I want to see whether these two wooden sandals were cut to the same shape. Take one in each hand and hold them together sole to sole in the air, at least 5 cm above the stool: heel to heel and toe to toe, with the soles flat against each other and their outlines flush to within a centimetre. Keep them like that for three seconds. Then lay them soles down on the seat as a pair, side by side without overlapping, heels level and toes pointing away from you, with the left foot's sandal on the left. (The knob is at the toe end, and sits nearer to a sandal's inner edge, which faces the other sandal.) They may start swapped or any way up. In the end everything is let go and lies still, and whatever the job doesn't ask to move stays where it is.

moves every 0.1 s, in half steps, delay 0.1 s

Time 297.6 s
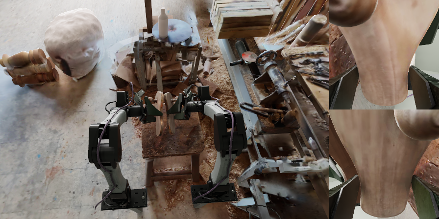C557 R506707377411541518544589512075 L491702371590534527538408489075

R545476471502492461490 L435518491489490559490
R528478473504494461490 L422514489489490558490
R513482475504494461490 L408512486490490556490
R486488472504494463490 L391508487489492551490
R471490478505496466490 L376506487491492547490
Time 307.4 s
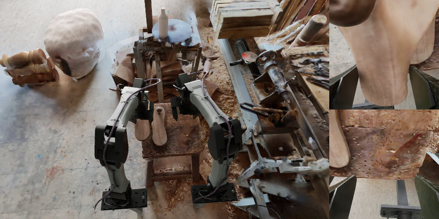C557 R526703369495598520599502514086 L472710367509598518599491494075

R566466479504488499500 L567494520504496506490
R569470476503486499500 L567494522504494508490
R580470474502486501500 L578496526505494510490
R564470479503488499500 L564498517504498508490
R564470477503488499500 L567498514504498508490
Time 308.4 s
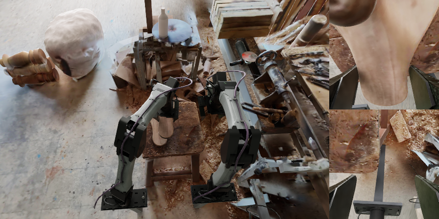C557 R557700369495597523599502512086 L501710370505598518600496493075

R548474469498486499500 L571518515503496509490
R540474473498488499500 L574538512504498508490
R521472475500488500500 L570552506504498508490
R503472478500486500500 L550548508504498506490
R496472480500488500500 L536550518508496502490
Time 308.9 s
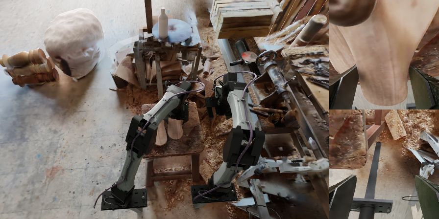C557 R565700367494597522599503514086 L513717370501599515600500494075

R494472481501490498500 L528548524510496501490
R493472483501490498500 L521538526513498500490
R493472483503490499500 L515548518510500503490
R495472484503492499500 L513552513508500502490
R495472484501492498500 L513546513506502502490
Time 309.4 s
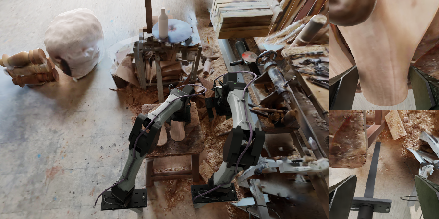C557 R565700367494598521599503515086 L516724371501599516600500496075

R495472484501492498500 L513542513506502502490
R495472484503492499500 L513538513508502502490
R495472484503492499500 L510534509508502502490
R495472484503492499500 L510534509506502502490
R495472484503492499500 L511532510506502502490
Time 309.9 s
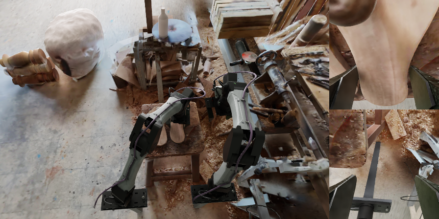C557 R565700367494598521599503515086 L516729371500599516600500496075

R495472484503492499500 L513526513508502502490
R494474485501492498500 L511528510505502504490
R496480488500494500500 L510530508505502504490
R496482488 L511530506505502504490
R497482491 L511526506505502504490
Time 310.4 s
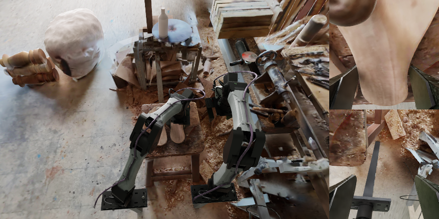C557 R565699366494597521599503517086 L516731371501599517600500496075

R495482490 L511522506505502504490
R495482490 L512520508505502504490
R495482490 L510520508505502504490
R497482491 L510520508505502504490
R497482491 L511518506505502504490
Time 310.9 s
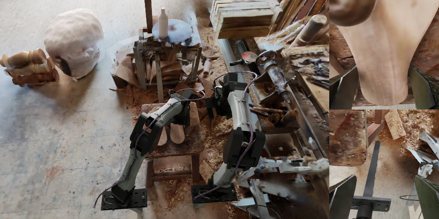C557 R565699366494598521599503517086 L516732371501599517600500496075

R496482492 L510516508505502504490
R497482495 L511516506505502504490
R497482497 L511516506505502504490
R497482497 L511516506505502504490
R497482497 L510516508505502504490
R499482497 L508516507505502504490
R499482497 L508514507
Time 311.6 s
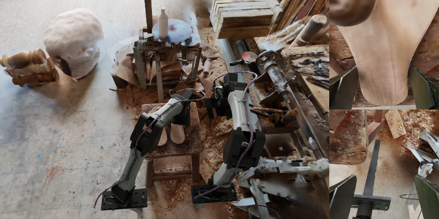C557 R565698365494598520598503517086 L516733372500598517600500496075

R499484497 L507512504
R498484499 L507512504
R498486499 L507512504
R500486500 L507512504
R499486502 L507512504
R499486502 L507512504
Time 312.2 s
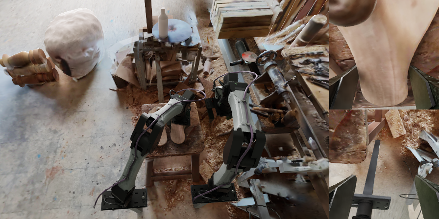C557 R565698365493598520598503518086 L517733372500598518600501496075

R497486501 L506510502
R499486502 L504508501
R499486502 L500506500
R499486502 L500504500
R499488502 L501504498
R499486502 L501506498
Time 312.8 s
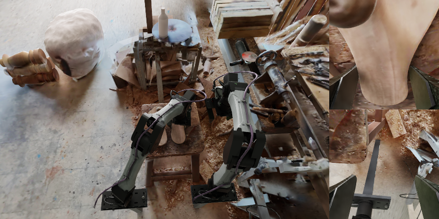C557 R565698364493598520598503518086 L517734372500598519600501495075

R499488502 L500504500
R500490500 L500504500
R500490500 L500506500
R498490499 L500504500
R497490501 L500504500
R499492502 L501506498
R500492500 L500504500
R499492502 L500506500
R499492502 L500504500
R499492502 L500504500
R499492502 L501504498
R499492502 L500498500
R500492500 L501490498
R498494499 L500490500499500502514
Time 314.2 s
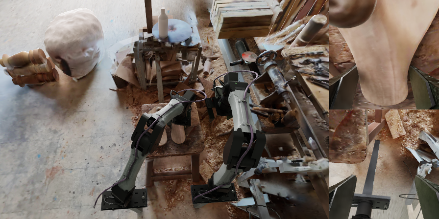C557 R565697365493598521598503518086 L517734372500598519600501495075

R498496499 L502492501500500500513
L502492501500500500512
L500492500
L500492500
L500492500
L500492500
L500482500
L500470500
L498444499
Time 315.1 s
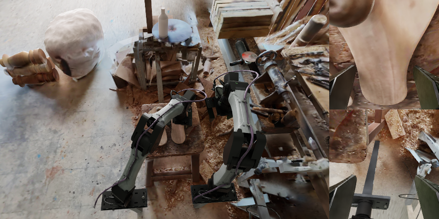C557 R565696365494597522598502518086 L518733373500598520600501495086

L495424496
L476410490
L456402481
L421400472
L396382472
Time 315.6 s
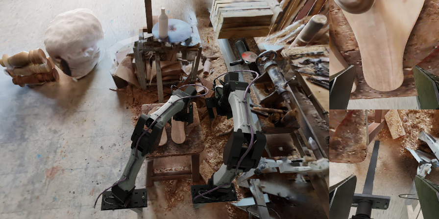C557 R565696365494597522598502518086 L517724373499598519600501495086

L385384477
L389402474
L405428469498506499500
L409452462494508500500
L408460459494508500500
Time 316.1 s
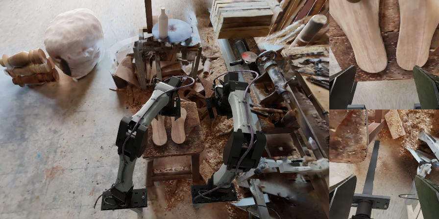C557 R565696365493597522598502518086 L497708371498598521600502498086

L407458463497508497500
L406458465499508496500
L410460466500508494500
L413466469500508494500
L413470471502510494500
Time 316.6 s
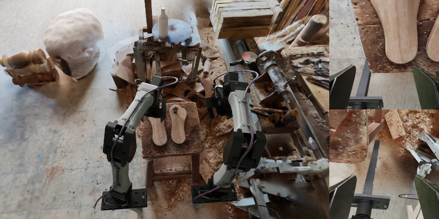C557 R565696365493597522598502518086 L478705367496598519600504499086

L414472472502510494500
L423472473504510493500
L449472481504510493500
L459474482504510493500
L466476482504510493500
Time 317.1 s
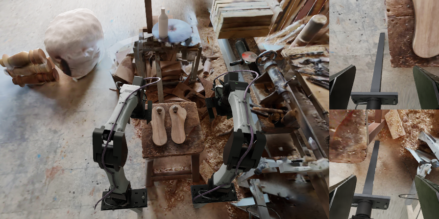C557 R564696365493597522598502518086 L464703364496598517600504499086

L464478482504508493500
L466476482506506494500
L476476484506508494500
L482478486504508493500
L482478486504506493500
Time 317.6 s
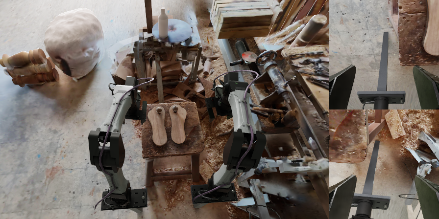C557 R564696365493597522598502518086 L458703363496598517600504498086

L482480486504506493500
L484480484506504494500
L489478484506504494500
L490478484507504492500
L494478487507504492500
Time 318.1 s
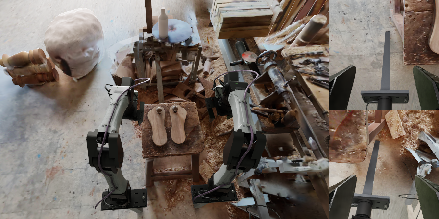C557 R564696365493597522598502518086 L455702362496598517600504497086

L494480487504504493500
L497482489504506493500
L499482489504506493500
L499482489506504494500
L499482489506504494500
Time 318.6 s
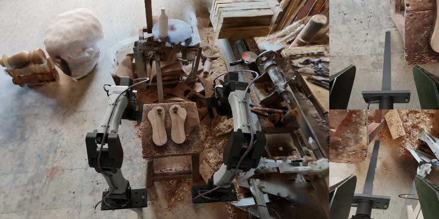C557 R564696365493597522598502518086 L454702362497598517600504496086

L499482489504504493500
L499480489504504493500
L499480489506502494500
L499480491506502494500
L499480491506502494500
L499480489506502494500
L499480491506502494500
L499480491506502494500
L499482489506502494500
L499480491506502494500
L499480489506502494500
L499480489504502493500
L499480489506502494500
L501480492506502494500
L499480491506502494500
L499480491506502494500
L501480492506502494500
L499480491506502494500
L499480491506502494500
L499480491506502494500
L501480492506502494500
L499480491506502494500
L501484492504502495500
L501488492504504495500
L501490492504504495500
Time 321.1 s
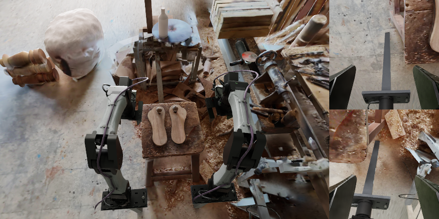C557 R564696365493597522598502518086 L454701362498598518600503496086

L501490492504504495500
L501490490
L501488492
L501488492
L501488492
L501488492
L501488492
L501488492
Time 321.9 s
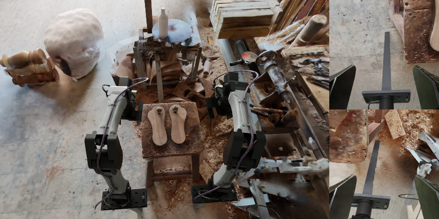C557 R564696365493597522598502518086 L454701361498598518600502496086

L500490494
L499494496
hold
L501504498
hold
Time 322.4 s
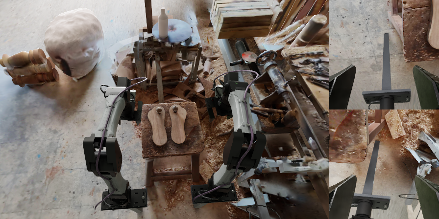C557 R564696365493597522598502518086 L454699360500598520600501495086

hold
hold
hold
hold
hold
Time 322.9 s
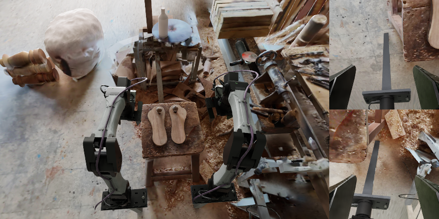C557 R564696365493597522598502518086 L454700360500598520600501495086

done
